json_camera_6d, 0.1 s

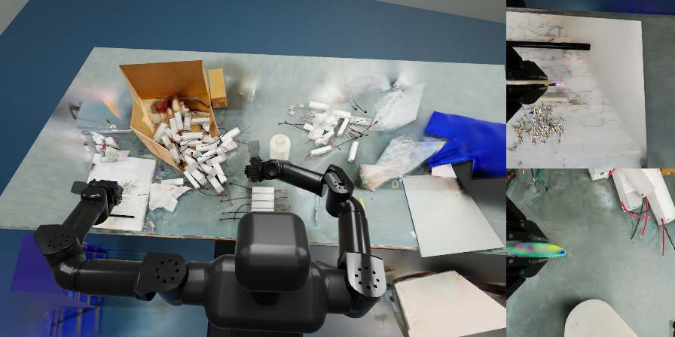R 7 18 1263, -4 6 100, 100 -7 4, 20. L -609 143 1180, -21 33 92, 8 -93 36, 7. Camera 1213, 1 -36 -93
{"right": {"position": [0.007, 0.018, 1.263], "rotation": [-0.075, -0.995, 0.058, 0.996, -0.072, 0.044], "gripper": 0.020}, "left": {"position": [-0.609, 0.143, 1.180], "rotation": [-0.974, -0.148, -0.170, 0.079, -0.931, 0.356], "gripper": 0.007}}

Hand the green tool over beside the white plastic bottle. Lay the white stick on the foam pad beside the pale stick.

{"right": {"position": [0.007, 0.020, 1.267], "rotation": [-0.078, -0.995, 0.058, 0.996, -0.076, 0.043], "gripper": 0.000}, "left": {"position": [-0.609, 0.147, 1.188], "rotation": [-0.974, -0.148, -0.169, 0.080, -0.930, 0.358], "gripper": 0.000}}
